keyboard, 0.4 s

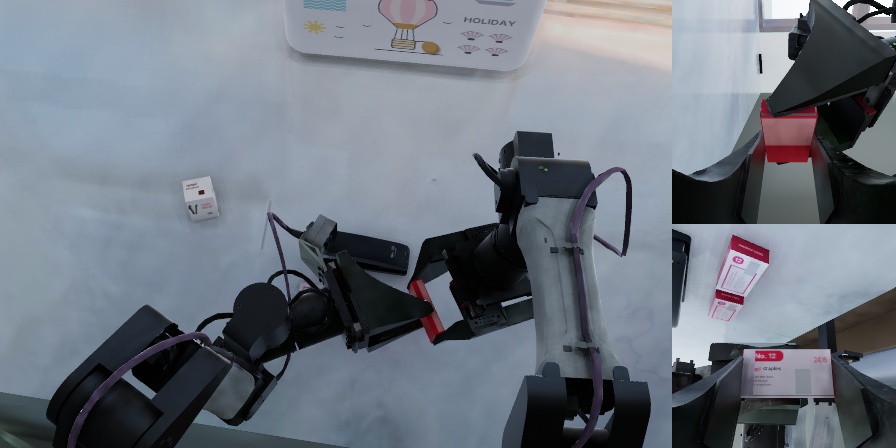R 112 919 307, -32 94 -12, 36 0 -93, 67. L 95 917 304, 93 -1 36, -1 -100 -1, 36. Camera 1033, 0 91 41, 100 0 0

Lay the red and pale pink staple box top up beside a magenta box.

R> f1 x3 L> z17
